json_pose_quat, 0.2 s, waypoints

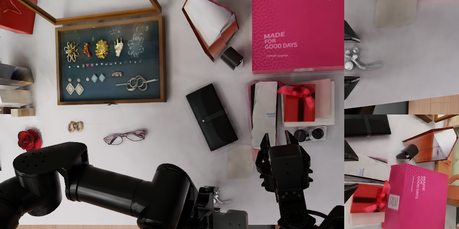R 244 -257 176, 63 11 -76, 17 -99 0, 33. L 58 -102 24, 0 -21 -98, -100 -3 0, 50. Camera 309 -216 876, -2 27 -96, 1 -96 -27
{"right": {"position": [0.244, -0.257, 0.176], "rotation": [0.031, -0.936, -0.080, -0.342], "gripper": 0.033}, "left": {"position": [0.058, -0.102, 0.024], "rotation": [0.075, 0.714, -0.692, 0.074], "gripper": 0.050}}

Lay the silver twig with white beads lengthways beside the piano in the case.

{"right": {"position": [0.245, -0.257, 0.176], "gripper": 0.032}, "left": {"position": [0.059, -0.101, 0.016], "rotation": [0.073, 0.714, -0.693, 0.073], "gripper": 0.048}}
